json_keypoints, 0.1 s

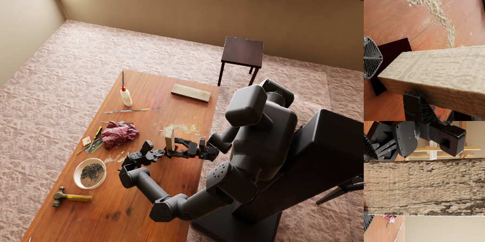R 388 63 87, 94 33 1, 33 -94 0, 62. L 420 101 18, -27 -74 -61, -94 35 -1, 0. Camera 49 486 1167, 28 -47 -84, -86 -51 -1
{"right": {"points": [274.4, 22.9, 85.9, 374.1, 101.4, 87.0, 401.3, 23.6, 86.8]}, "left": {"points": [452.5, 189.6, 92.1, 410.6, 104.2, 18.3, 429.3, 97.1, 18.5]}}

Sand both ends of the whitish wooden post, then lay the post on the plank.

{"right": {"points": [272.0, 36.7, 85.2, 377.7, 97.2, 85.1, 391.9, 58.1, 85.1]}, "left": {"points": [450.3, 190.7, 87.0, 408.2, 106.1, 12.5, 426.9, 99.1, 12.5]}}
